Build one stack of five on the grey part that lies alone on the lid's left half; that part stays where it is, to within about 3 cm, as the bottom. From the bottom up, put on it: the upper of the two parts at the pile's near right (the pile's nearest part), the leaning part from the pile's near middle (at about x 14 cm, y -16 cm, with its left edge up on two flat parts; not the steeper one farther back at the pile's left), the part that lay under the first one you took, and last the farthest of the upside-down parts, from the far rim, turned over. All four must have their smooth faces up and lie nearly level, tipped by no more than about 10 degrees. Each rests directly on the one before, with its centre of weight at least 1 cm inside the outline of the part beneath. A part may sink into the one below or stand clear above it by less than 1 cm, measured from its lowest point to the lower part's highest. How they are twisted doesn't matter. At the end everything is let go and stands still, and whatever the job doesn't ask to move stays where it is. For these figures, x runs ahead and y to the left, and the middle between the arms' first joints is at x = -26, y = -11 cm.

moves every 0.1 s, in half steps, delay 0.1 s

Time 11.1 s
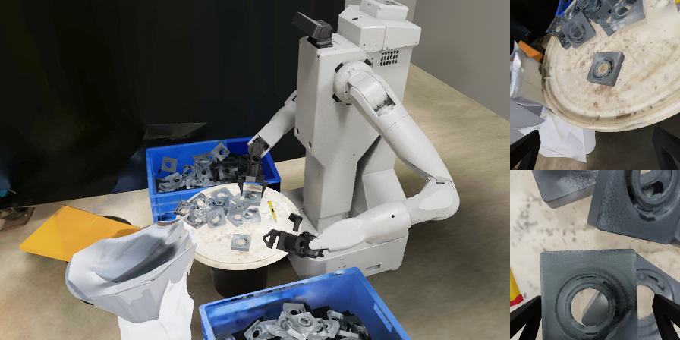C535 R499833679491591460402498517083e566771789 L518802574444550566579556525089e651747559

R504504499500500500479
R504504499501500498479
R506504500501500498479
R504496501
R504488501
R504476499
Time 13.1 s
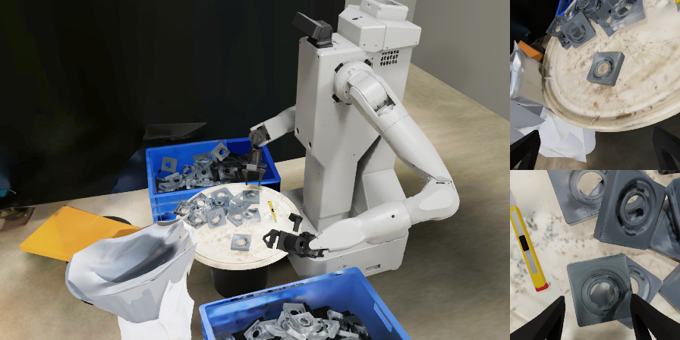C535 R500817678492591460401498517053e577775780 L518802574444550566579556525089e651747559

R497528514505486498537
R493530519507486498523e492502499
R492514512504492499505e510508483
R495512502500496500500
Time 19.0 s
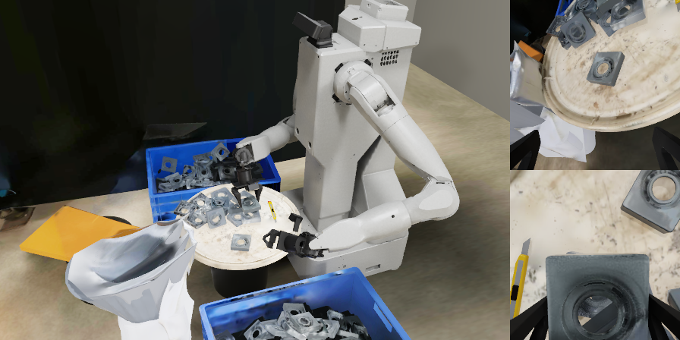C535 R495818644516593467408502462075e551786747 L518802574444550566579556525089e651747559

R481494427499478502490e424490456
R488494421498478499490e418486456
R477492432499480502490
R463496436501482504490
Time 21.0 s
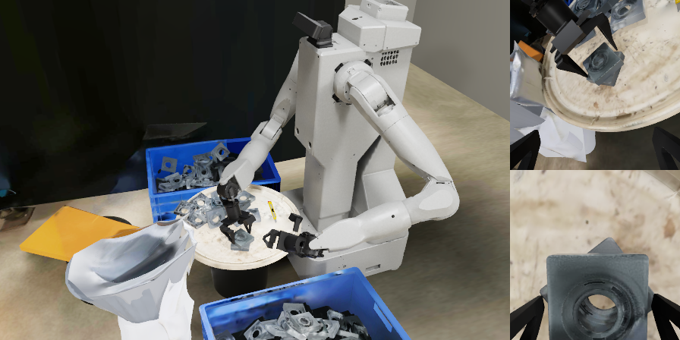C535 R489834611526593475429501430088e523779722 L518802574444550566579556525089e651747559

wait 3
R497484501
R496468505
R491444507e467486520
R483430511e457480525
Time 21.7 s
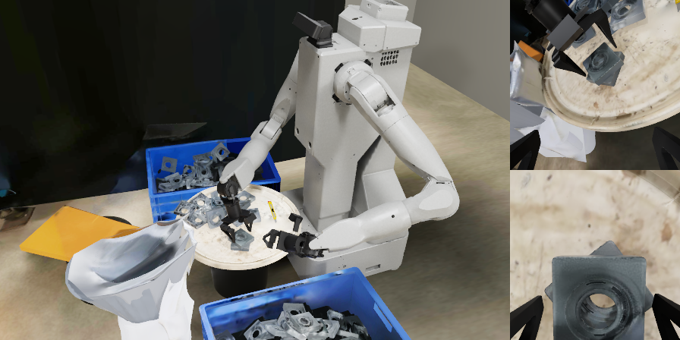C535 R489832611526593475430501429089e522779722 L518802574444550566579556525089e651747559

R479452512
R485482507
R499502504
R509508505
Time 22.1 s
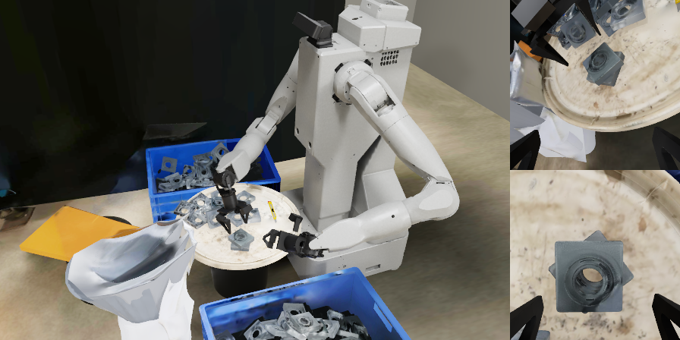C535 R485821612525593474429499429089e516777724 L518802574444550566579556525089e651747559

R507506505
R503502503
hold
hold
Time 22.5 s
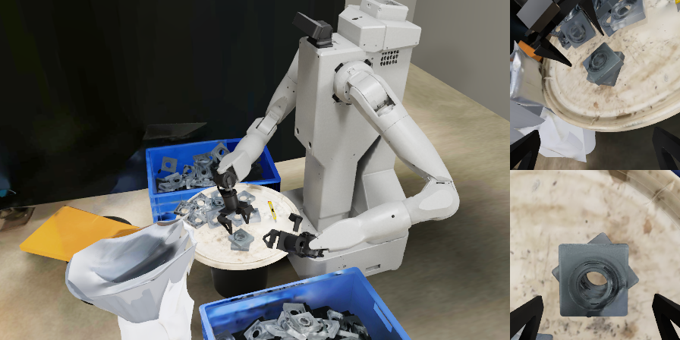C535 R486822612525593475429500429089e517777726 L518802574444550566579556525089e651747559

hold
R499488527496494501500
R498476554489488500500
R494476566489488500500
R488484574491488501500e483486583
R495486575490486503500e481482589
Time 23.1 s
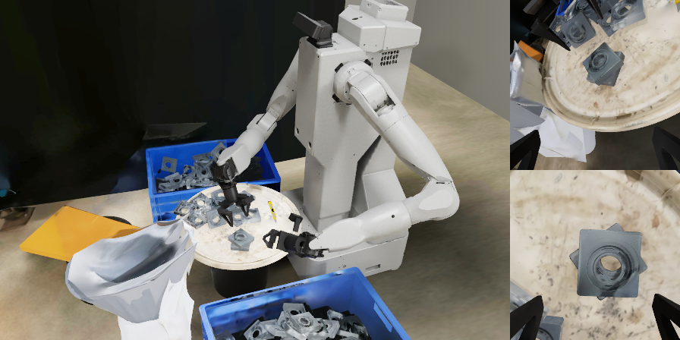C535 R486818620528591470434496425089e516777735 L518802574444550566579556525089e651747559

R492484576490486503500
R487488578490486503500
R491494578489486502500
R498498576489486502500
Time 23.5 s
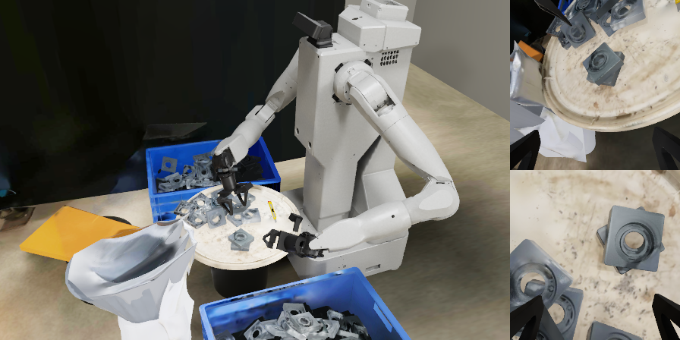C535 R485815634530589466442489419089e515773751 L518802574444550566579556525089e651747559

R500504578491486501500e504476584
R498504578491486501500e503472582
R492504576490488503500
R492508569490490503500
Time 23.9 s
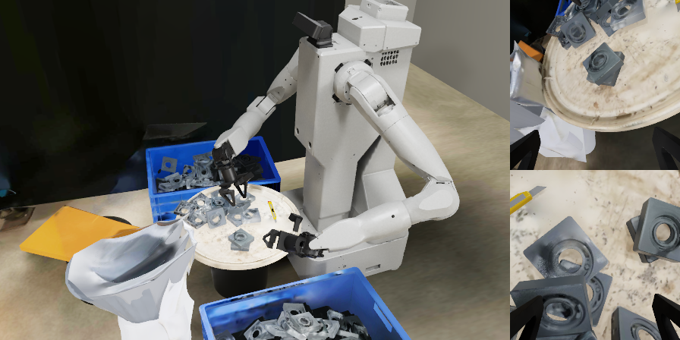C535 R486815647534587463450483415089e516770764 L518802574444550566579556525089e651747559

R501516562491488501500
R506518553494490500500
R503512539496492501500
R501514520497496501500
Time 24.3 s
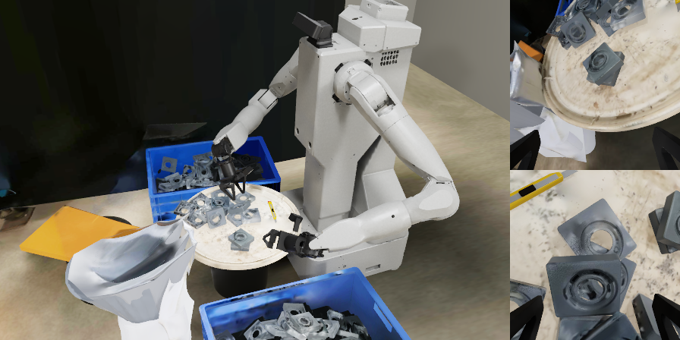C535 R485818660536584460457477413089e518766776 L518802574444550566579556525089e651747559

R502518505497498501500
R504520499497498501500
R504520501498496499500
R504518499
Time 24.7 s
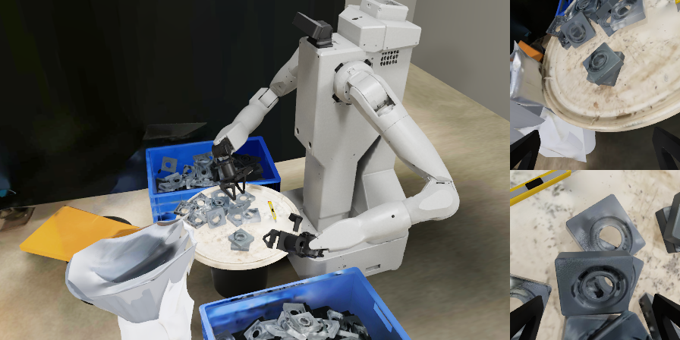C535 R485820662536584459458475413089e519765778 L518802574444550566579556525089e651747559

R503516499
R503514497497498501500
R504516499
R502510501
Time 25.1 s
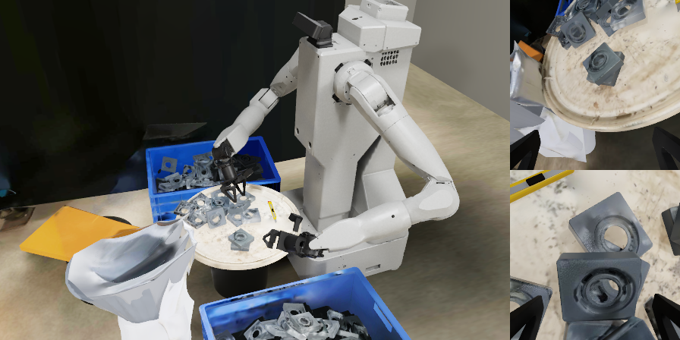C535 R486823662537583458459474412089e520766778 L518802574444550566579556525089e651747559

hold
hold
hold
R500510487504502499500
R504520478509504499500
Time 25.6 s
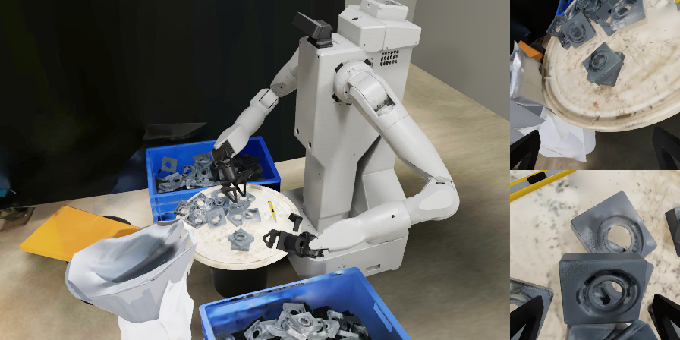C535 R486824662537583459459474412089e521767777 L518802574444550566579556525089e651747559

R508524477507502498500
R507516481
R504514489
R504516495
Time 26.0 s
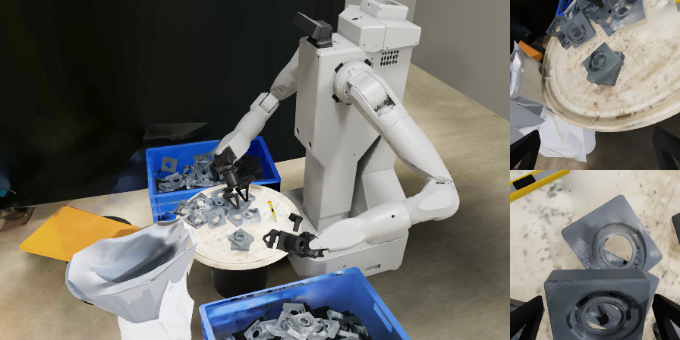C535 R489829658538584461459478412089e521769773 L518802574444550566579556525089e651747559

R504514495
R506510496
R503506497498500499465
R500502500500500500465
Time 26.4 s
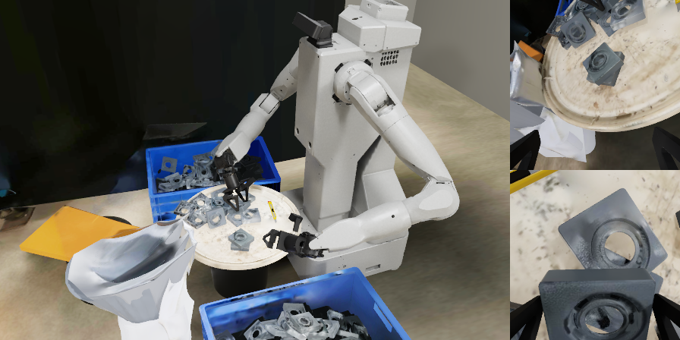C535 R488831657537584461458477412085e521770772 L518802574444550566579556525089e651747559

R501502503500502500474
R499502502500502500475
R502502501500500500475
R509498499
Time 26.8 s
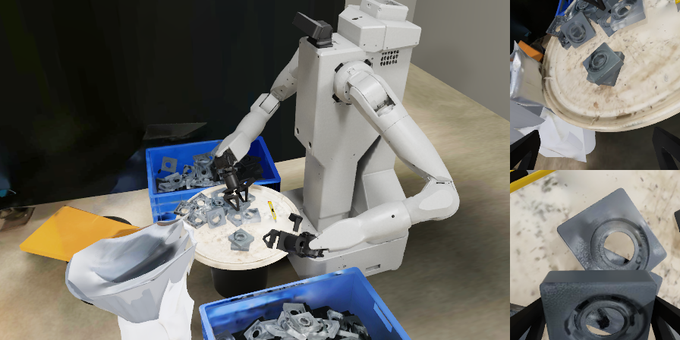C535 R488831657536584460458477412080e522770772 L518802574444550566579556525089e651747559

R515494499
R522488499
R529482497
R515470501
R503462503
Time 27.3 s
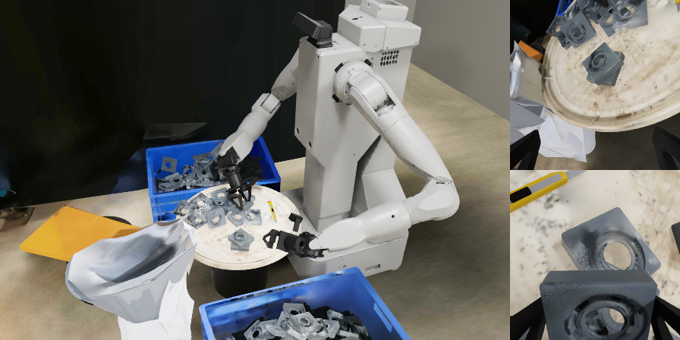C535 R492828656537584460458477412080e522770773 L518802574444550566579556525089e651747559

R497444503
R496430501
R494450498
R492478497
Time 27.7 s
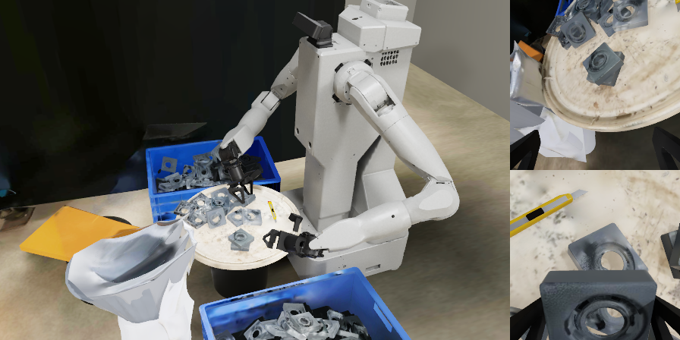C535 R494819656537584461459477412080e522768775 L518802574444550566579556525089e651747559

R496496501
hold
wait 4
R499500472509504505490
R497502442516506510490
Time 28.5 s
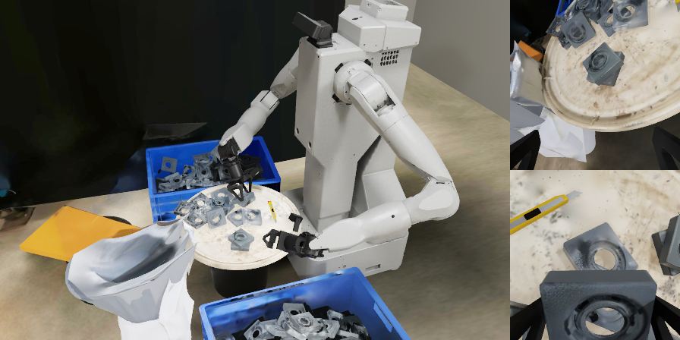C535 R493817657536585462458478412080e520768774 L518802574444550566579556525089e651747559

R497496412514506514490
R497484431505502510490
R494488439507502509490
R489498441515506512490
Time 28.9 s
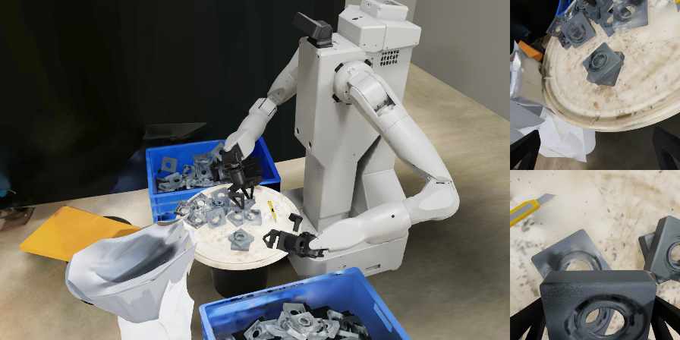C535 R493818645529591469456484412080e517772761 L518802574444550566579556525089e651747559

R491500423519508513490
R500486430507504509490e465498437
R496486433507504509490e461490437
R484496439514506514490
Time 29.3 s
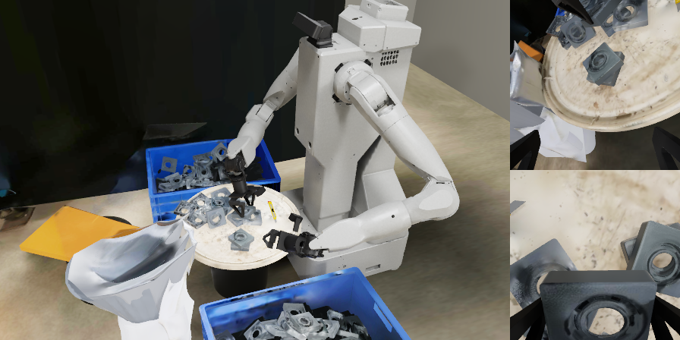C535 R494819633522595479453491412080e512773748 L518802574444550566579556525089e651747559

R482496432516506514490
R497490414512504513490
R501496413515506512490e461478401
R495498437509504510490e461474431
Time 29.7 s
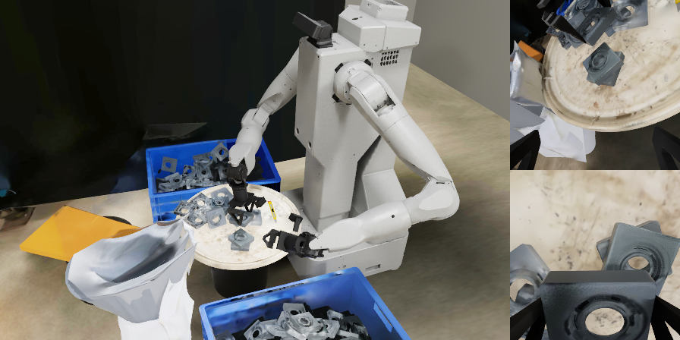C535 R492819624514598489450497413080e507771736 L518802574444550566579556525089e651747559

R488500445507502509490
R479508446507506509490
R489528458506504506490
R508534471e493492472
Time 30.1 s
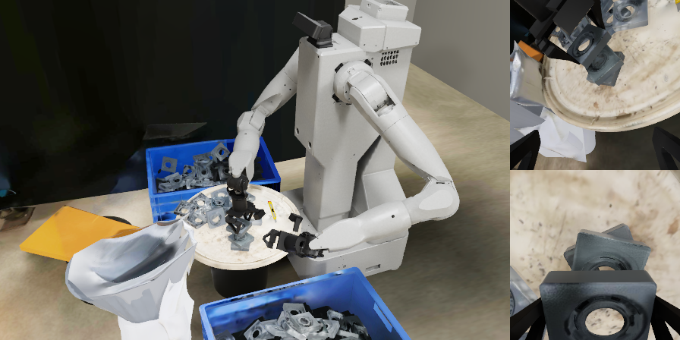C535 R489822612507600497446501416080e502768722 L518802574444550566579556525089e651747559

R508534490e490492492
R495528502
R483512500
R492508497
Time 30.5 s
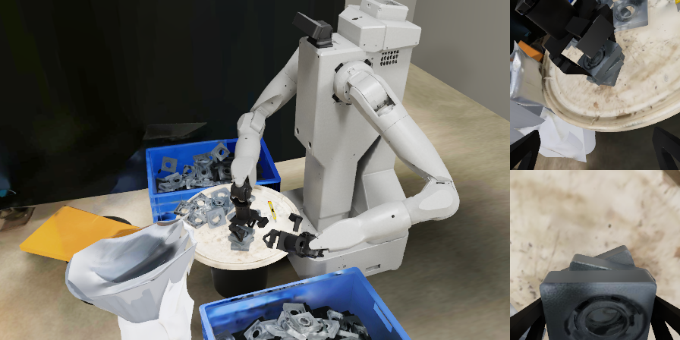C535 R492829610508600498447502415080e502767719 L518802574444550566579556525089e651747559

R497504497499498502514
R499500497497498501511e491494501
R499498497497500501510e491494501
R496498499
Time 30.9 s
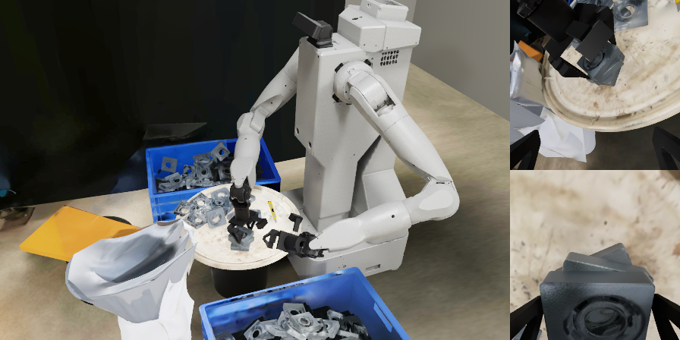C535 R491830610507600497447501415088e502767719 L518802574444550566579556525089e651747559

R494498498
hold
hold
R500482500
R498466499
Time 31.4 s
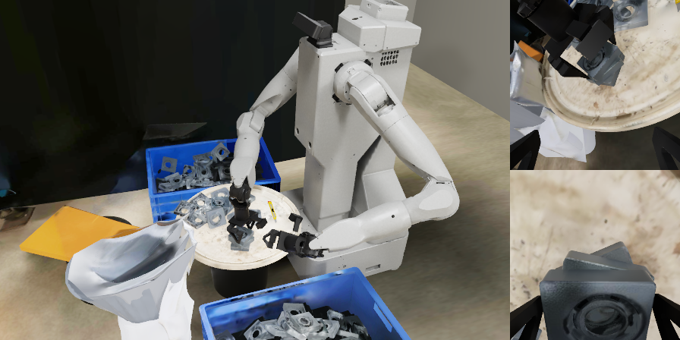C535 R491830610507600497447501415089e501766719 L518802574444550566579556525089e651747559

R498444499
R494432500
R494454500e467472503
R492482499e476480502
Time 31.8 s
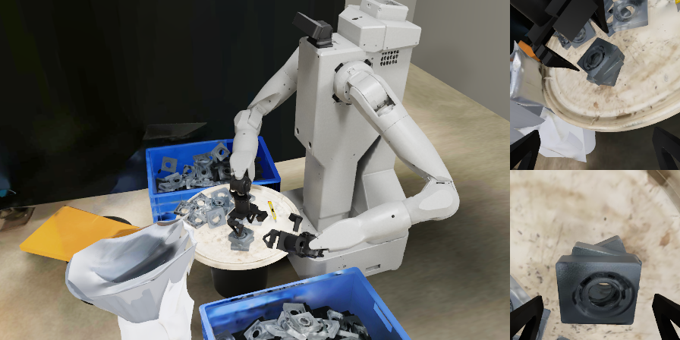C535 R491820610507600496447501415089e498764719 L518802574444550566579556525089e651747559

R493500502
R499504504
R503504503
R503504503
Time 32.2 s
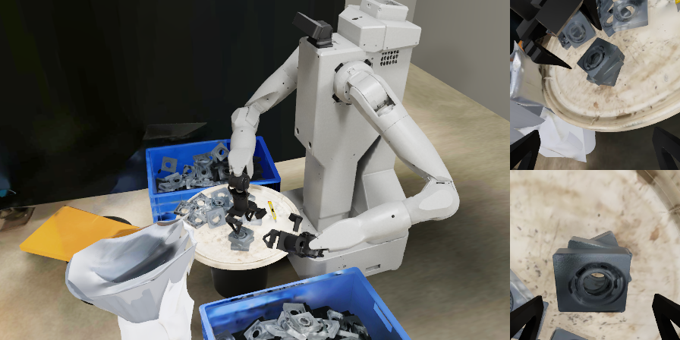C535 R490818609506600496447500415089e495762719 L518802574444550566579556525089e651747559

R503504503
R501504503
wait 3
R500500530500502500500
R500502559500504500500
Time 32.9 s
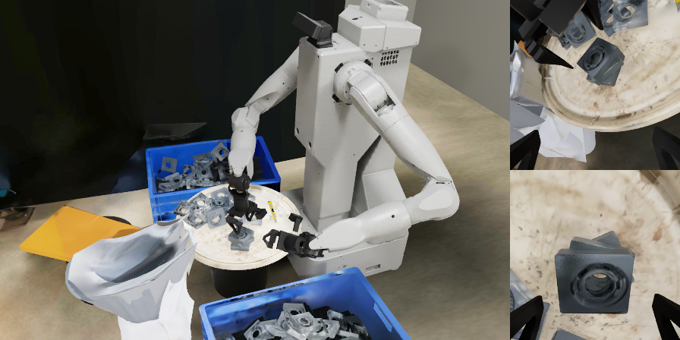C535 R490818610507600496447500415089e495762721 L518802574444550566579556525089e651747559

R499506574500506500500
R498508578503508499500e486488576
R497506575501508498500e486482576
R493500572500506500500
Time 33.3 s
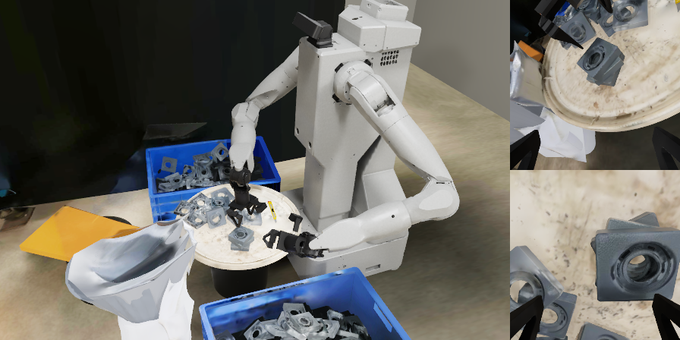C535 R491820622507600496444501417089e495762732 L518802574444550566579556525089e651747559

R487496572499508504500
R494500576499508502500
R502506577500506500500
R502508577501506498500
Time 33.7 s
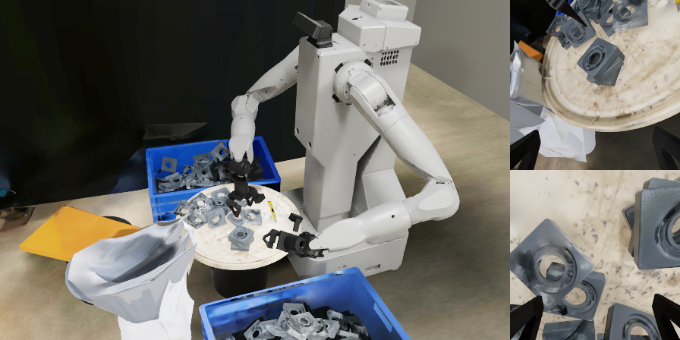C535 R490819637506600495440500420089e494759748 L518802574444550566579556525089e651747559

R500506577501508498500
R497502573500508500500
R498502576500506500500
R502504577500506500500
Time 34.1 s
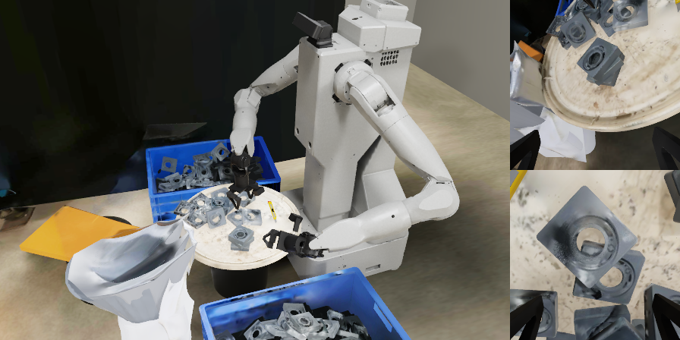C535 R490820650506600495437500423089e497758760 L518802574444550566579556525089e651747559

R501504575500508500500
R500506577500508500500
R500508578500508500500
R503508575501506498500
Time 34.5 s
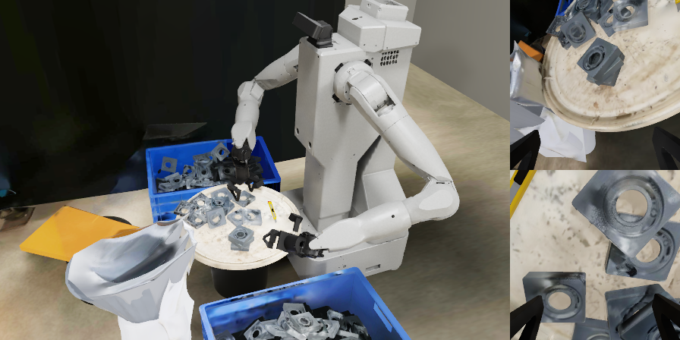C535 R490821664506600494433500426089e501755774 L518802574444550566579556525089e651747559

R503516569501506498500
R503518558
R503518550500504500500
R504512536
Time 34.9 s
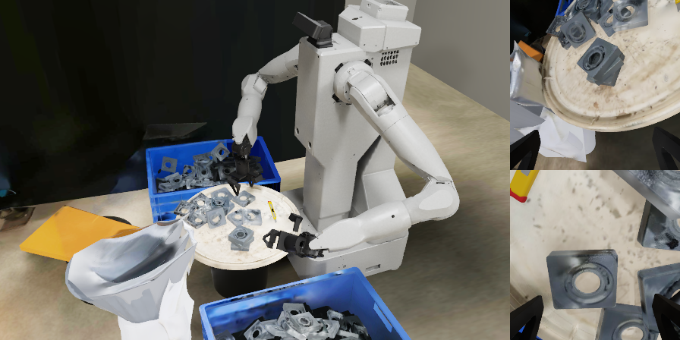C535 R490824679505600494429500429089e506750786 L518802574444550566579556525089e651747559

R501516520
R500520506e518510504
R502520501498502499500e517514500
R504522501
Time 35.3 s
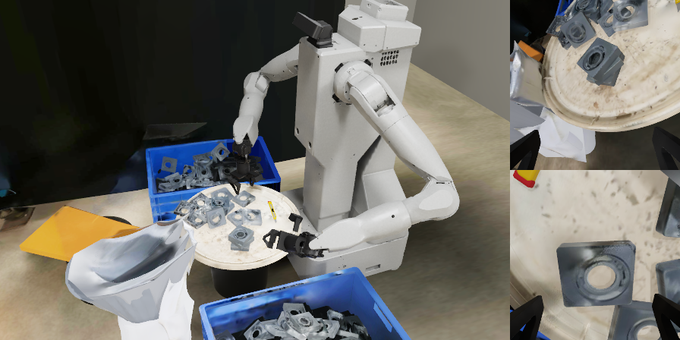C535 R490827683505600494428499430089e509750790 L518802574444550566579556525089e651747559

R506518502
R502516501
R501514498
R503514499
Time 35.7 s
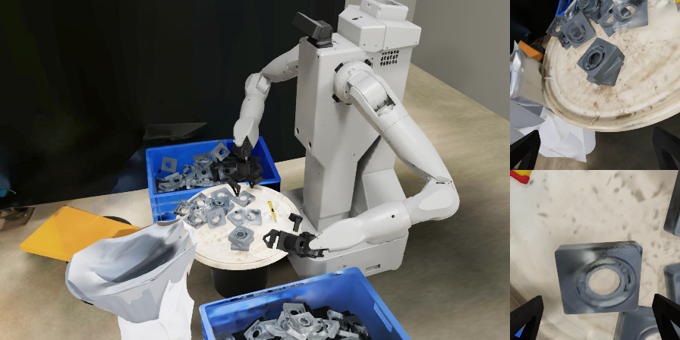C535 R490830684505600494428499431089e511751790 L518802574444550566579556525089e651747559

R503508497
R501504496
R499500496
R499500496
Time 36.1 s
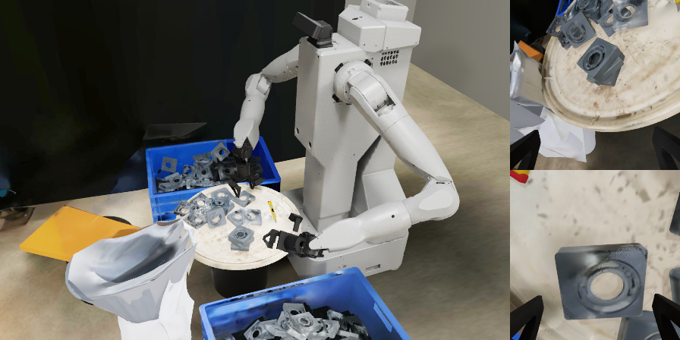C535 R491832684506600494428500431089e511751790 L518802574444550566579556525089e651747559

hold
R499500496
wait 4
R497510497503498499500
R494522494504496499500
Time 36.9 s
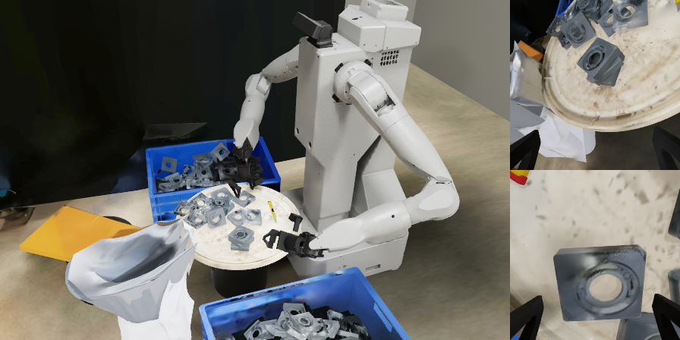C535 R491832683506600494428500431089e511752789 L518802574444550566579556525089e651747559

R498526495
R498520493
R498520499
R500522500
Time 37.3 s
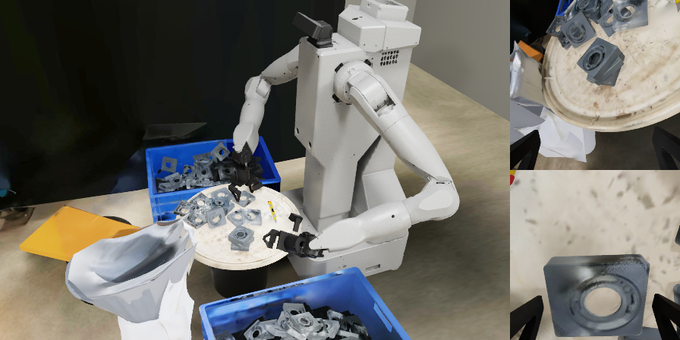C535 R490837682506600495429501430089e511754787 L518802574444550566579556525089e651747559

R504518501
R506514500
R504508501500500500465
R500502500500500500465
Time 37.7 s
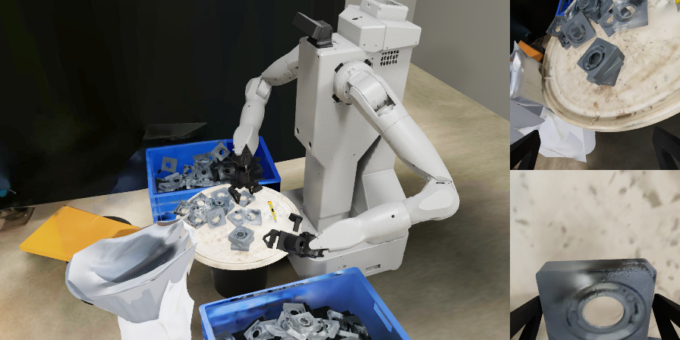C535 R490840682506600495429501430085e511755786 L518802574444550566579556525089e651747559

R500500500500500500474
R502500501500500500474
R502500501500500500474
R502494501
R502486501
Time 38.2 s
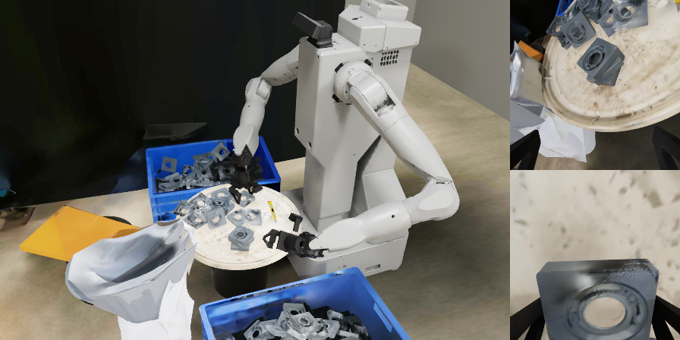C535 R490840682506600495429501430081e511755786 L518802574444550566579556525089e651747559

R499476502
R499468502
R495452502
R491436501
